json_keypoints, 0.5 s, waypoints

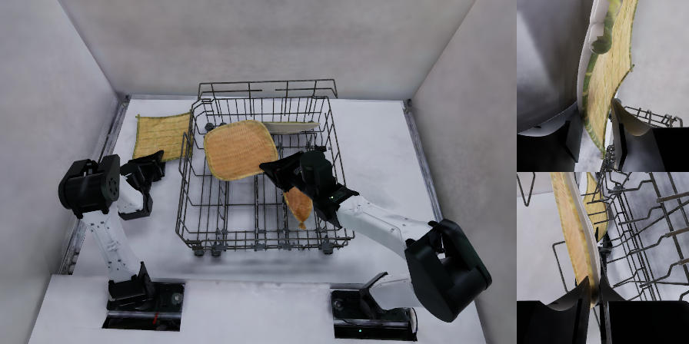R 332 -17 180, 73 56 -40, -29 -27 -92, 7. L 460 359 21, 94 13 -33, 33 5 94, 28. Camera -89 -16 873, 50 3 -86, 3 -100 -1
{"right": {"points": [245.4, -84.5, 227.8, 336.4, -13.3, 192.7, 328.5, -20.6, 167.9]}, "left": {"points": [347.3, 343.7, 60.5, 467.4, 360.0, 43.6, 451.7, 357.8, -1.8]}}

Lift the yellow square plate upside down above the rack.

{"right": {"points": [214.1, -63.3, 233.1, 313.8, -12.5, 188.6, 306.2, -17.3, 170.7]}, "left": {"points": [346.6, 342.1, 62.6, 462.7, 358.2, 35.1, 456.6, 357.3, 16.1]}}
